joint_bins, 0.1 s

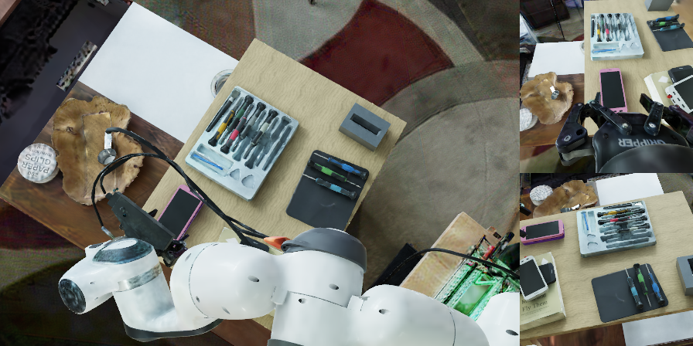R joints 21 55 8 -84 -47 113 -40, 616 174 295, 5 -62 -78, -100 -8 0, 88. Camera 331 192 1643, 16 -17 -97, -74 -68 0

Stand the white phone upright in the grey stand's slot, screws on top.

127 127 129 130 137 120 135 255
